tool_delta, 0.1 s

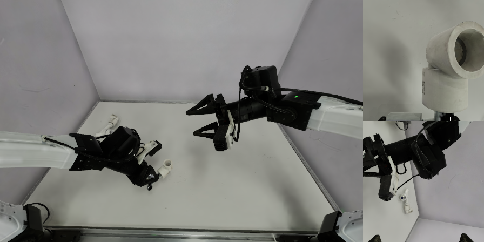R 40 283 314, -94 34 -1, -33 -94 11, 69. L -98 509 286, 56 81 16, 64 -31 -70, 55. Camera 590, 1 66 75, 100 -2 0

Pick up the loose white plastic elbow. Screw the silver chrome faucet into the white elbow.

R500487502504502503501 L485474541526504521458
